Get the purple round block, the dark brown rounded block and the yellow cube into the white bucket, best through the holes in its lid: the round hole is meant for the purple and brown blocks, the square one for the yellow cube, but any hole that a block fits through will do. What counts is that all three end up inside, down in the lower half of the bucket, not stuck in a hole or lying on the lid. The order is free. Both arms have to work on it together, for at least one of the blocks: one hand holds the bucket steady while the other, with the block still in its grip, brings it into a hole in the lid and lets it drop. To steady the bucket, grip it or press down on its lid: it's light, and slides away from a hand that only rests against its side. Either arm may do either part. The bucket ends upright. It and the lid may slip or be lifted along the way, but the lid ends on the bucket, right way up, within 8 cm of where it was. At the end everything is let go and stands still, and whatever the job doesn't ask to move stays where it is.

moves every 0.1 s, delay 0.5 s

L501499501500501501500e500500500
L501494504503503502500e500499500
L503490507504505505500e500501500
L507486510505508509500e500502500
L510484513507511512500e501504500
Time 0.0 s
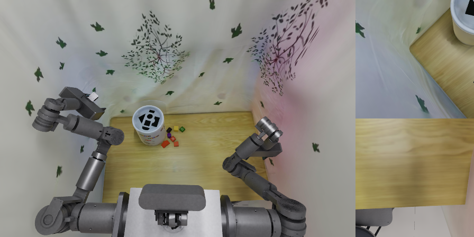C563 R599764327501600500600499499082e559736308 L404694369503584554574534443083e432687326

L515482515507513514500e501505500
L520481516507515517500e500505501
L525480517508518519500e501507500
L531482517508520520500e501507500
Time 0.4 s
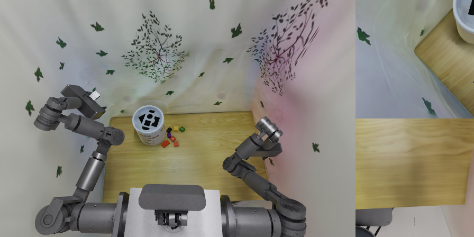C563 R599764327501600500600499499082e559736308 L405692371501582557568541439083e433688326

L538485517507522522500e501508500
L543489515506523523500e500509501
L549494513506525524500e500510501
L553502510504527525500e500510500
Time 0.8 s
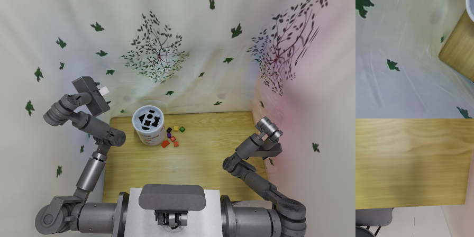C563 R599764327501600500600499499082e559736308 L414685378496575566541562433083e433691326

L556511507502527525500e499510501
L557519503501527524500e499511501
L557527499498529523500e499510500
L555536495496529523500e498510501
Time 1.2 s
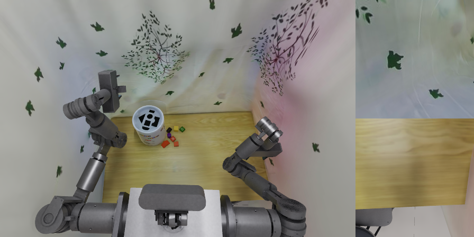C563 R599764327501600500600499499082e559736308 L432680385496566575492575434083e434695326

L551544490495528522500e497511501
L546550486493527520500e497511501
L540554482492526519500e497510500
L532557478490525518500e496510500
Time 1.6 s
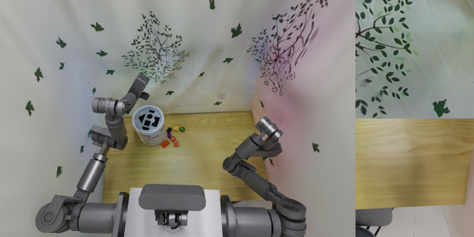C563 R599764327501600500600499499082e559736308 L458688386505564576439563451083e434701326

L525558476489523516500e496509501
L519557474488521514500e495509501
L512555473487519512500e496509500
L507551473487517510500e495508500
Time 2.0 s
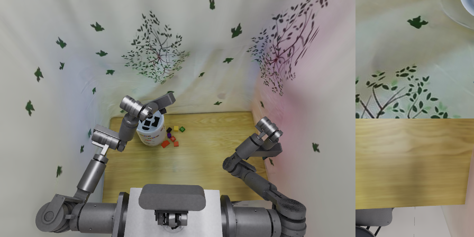C563 R599764327501600500600499499082e559736308 L480710381514574566407533482083e433706326

L503547474488515510500e495507501
L500542475488513508500e496506500
L497536477489511506500e495506500
L496530479490509505500e495505501
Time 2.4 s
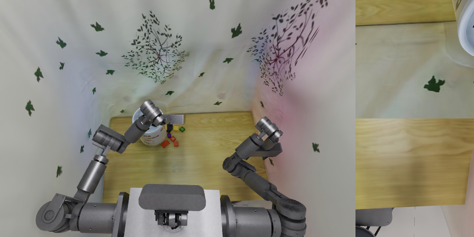C563 R599764327501600500600499499082e559736308 L490737369514587547401509512083e431711326

L496524481491508504500e496503501
L496519485492506503500e496503501
L496514490494504502500e497502501
L497509493496503501500e497501501
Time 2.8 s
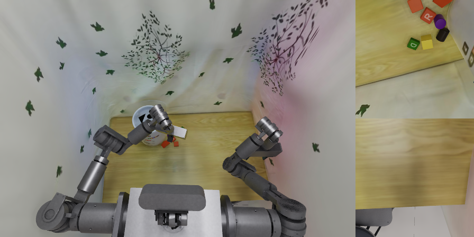C563 R599764327501600500600499499082e559736308 L491758357509596526406500533083e430715325

L498503496e498500501
Le499499501
L500497501
L500497502
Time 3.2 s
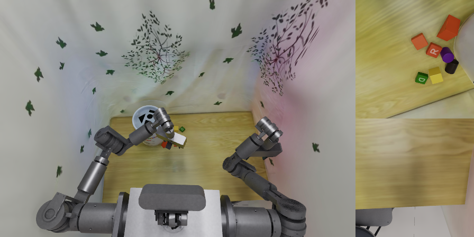C563 R599764327501600500600499499082e559736308 L489769349504599512410499543083e428717325

L500497502
L500498501
hold
hold
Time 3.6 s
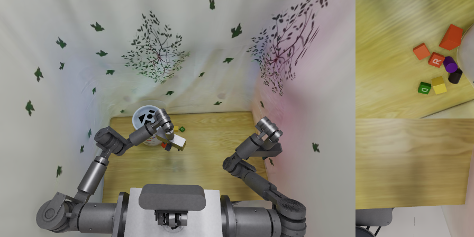C563 R599764327501600500600499499082e559736308 L488772347503600509411499545083e428718325

L504506510505498498494
L509512519510497496494
L512519527516495495488
L514524533520493494490e499529487
L515525535520494493487e502534483
L515526534519494493489
L516526534520493493486
L516527534520494493490
L509529534516496495491e512526475
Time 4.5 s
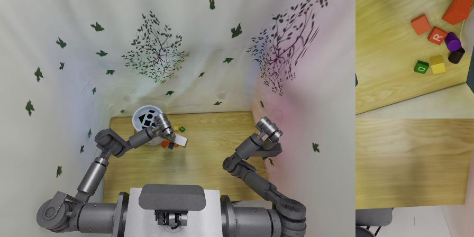C563 R599764327501600500600499499082e559736308 L493777358510595529408498539071e426722324

L502530534512496497493e516522475
L494528527505497498500
L489524519
L486513514500499500500
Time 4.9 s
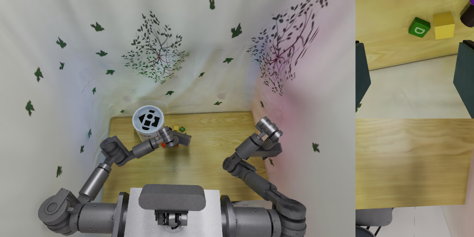C563 R599764327501600500600499499082e559736308 L501788374517580558404499529054e428734317

L487504507e497508493
L488501504500498500500e498510492
L487501502500496499500
L487500503500497500500
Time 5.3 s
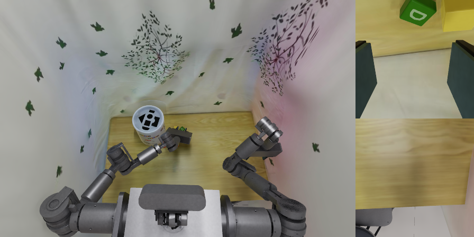C563 R599764327501600500600499499082e559736308 L501800387518570569403500524046e432741309

L486500505500496500500
L485500505500496500500
L485500504500496500500
L485500505500496500500e496505497
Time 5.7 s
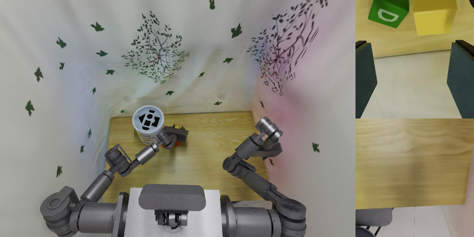C563 R599764327501600500600499499082e559736308 L496802391516570570402500522046e430743308

L485501505500496500500e496505497
L485501503499496500500
L485500504500496500500
L485500505500496500500
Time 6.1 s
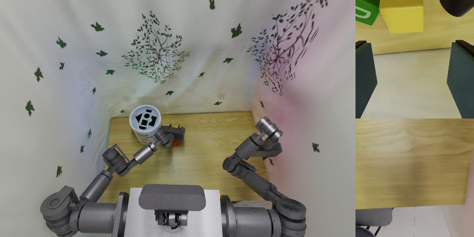C563 R599764327501600500600499499082e559736308 L490802393512569571401500517046e428744308

L485501504500496500500
L485500505500496500500
L485500504500496500500
L488500503
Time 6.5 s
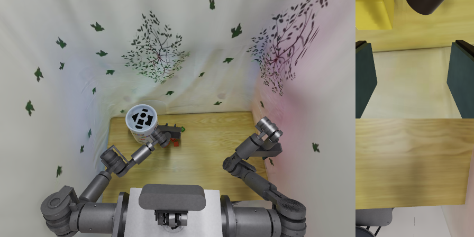C563 R599764327501600500600499499082e559736308 L484802395507570571401500511046e426746308

L491500503500498500500
L496500502
hold
hold
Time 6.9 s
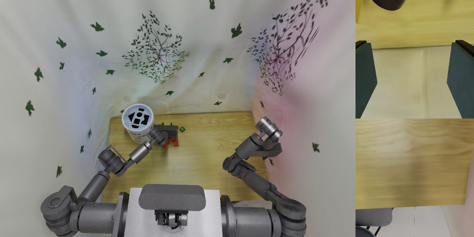C563 R599764327501600500600499499082e559736308 L477802397503570572400500505046e423746308

hold
hold
L508493492499501500500
L517487484
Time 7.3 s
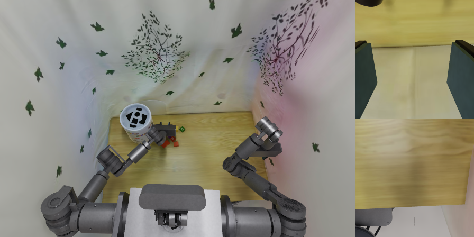C563 R599764327501600500600499499082e559736308 L474803397501570572400500502046e422746309

L520478473493506500500
L519471463488510501500
L518468462487511501500
L517468462487511502500
L512478466487511501500
L505490469485512501500e495487512
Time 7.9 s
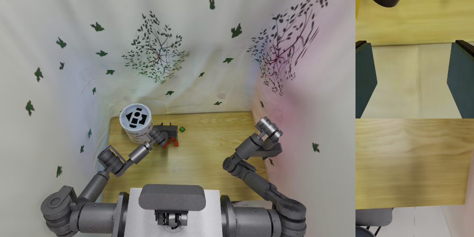C563 R599764327501600500600499499082e559736308 L478799392502572569400499504046e423746309

L491514492492507501500e486498507
L478534516
L483534514
L493524510
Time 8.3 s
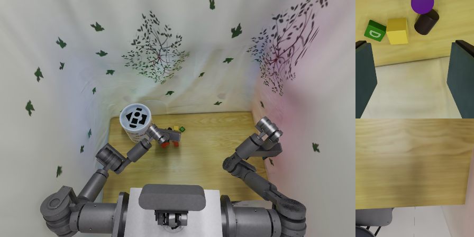C563 R599764327501600500600499499082e559736308 L485787375510585551402499521046e422743311

L498512504
L500503500
L500500500
hold
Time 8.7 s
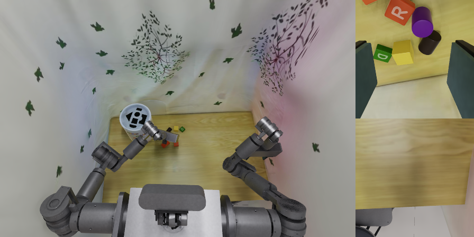C563 R599764327501600500600499499082e559736308 L480793374513590543404500529046e418743313

hold
L502508503
L502517506
L502522506
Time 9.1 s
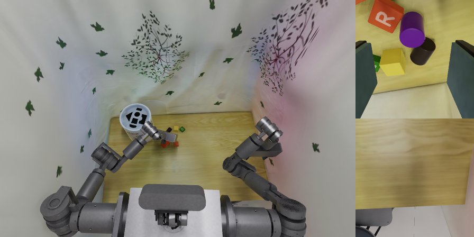C563 R599764327501600500600499499082e559736308 L479798376512590542404500528046e417744313

L502522508
L502521508
L502520508
L502514505
L501508503
L500504502499500500469
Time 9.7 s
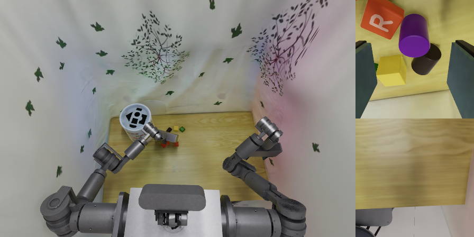C563 R599764327501600500600499499082e559736308 L480805378513590543404500529046e419744312

L500501500499500500469
L500500500500500500484
L500500500500500500489
L500500500500500500489
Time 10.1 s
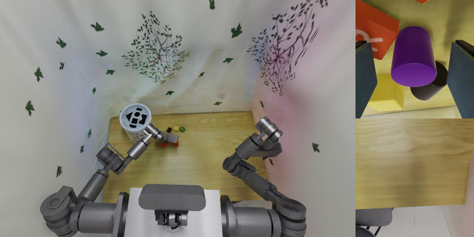C563 R599764327501600500600499499082e559736308 L481813381512590542404500529046e423744311

L500500500500500500489
L502488497
L503477495
L503465493
